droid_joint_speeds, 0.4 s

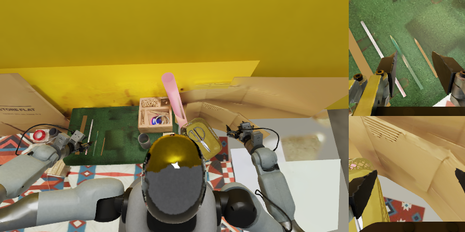R joints -101 43 56 126 47 -35 -6, 416 -335 148, 77 21 -60, 27 -96 1, 92. L joints 40 32 40 -118 -73 -3 16, 294 453 138, 49 -22 -84, -52 -85 -8, 42. Camera -2 6 1232, 38 0 -92, 3 -100 2

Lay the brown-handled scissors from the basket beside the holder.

[0.00, 0.00, 0.00, 0.00, 0.00, 0.00, 0.00, 0.00, 0.09, 0.12, -0.67, -0.28, 0.27, 0.52, 0.25, 0.53]
